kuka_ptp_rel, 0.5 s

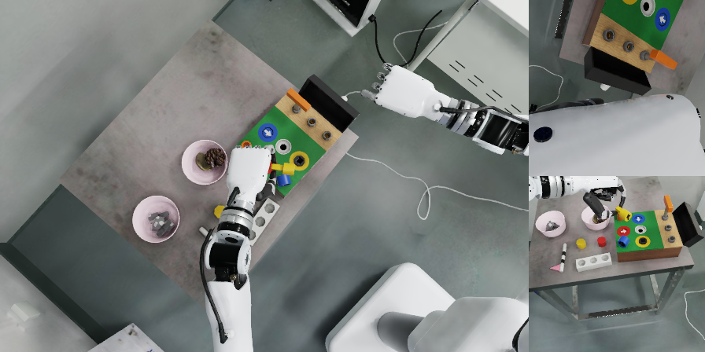R joints -54 -64 33 -124 41 12 42, 503 -232 210, 41 23 -88, 77 43 47, 29, tips -39 125 190, -45 172 208, -50 121 152, -70 125 143, -91 131 136. L joints -83 32 -56 -78 0 -7 -41, 535 26 192, -18 -56 -81, 73 -62 27, 11, tips 22 104 201, 22 153 212, 33 118 159, 55 122 155, 77 127 151. Camera 441 145 1001, 12 -11 -99, -69 -73 0

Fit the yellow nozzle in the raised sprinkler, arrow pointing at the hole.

R: GRIP(32.8)
L: PTP_REL {A1 -0.01, A2 -0.03, A3 0.01, A4 0.17, A5 -0.02, A6 -0.13, A7 0.00}
L: GRIP(0.0)
